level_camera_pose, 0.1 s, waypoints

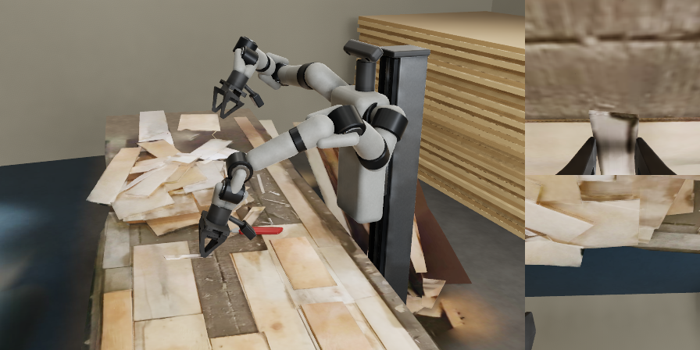R -133 471 1861, -51 84 -21, 34 -3 -94, 89. L -152 736 1437, -37 92 -9, 20 -2 -98, 20. Camera 781, 0 34 94, 100 0 0
R467618715449584479534497406089 L462684609463592491520498402020

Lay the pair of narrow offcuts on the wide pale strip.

L460686608463593491519498402009
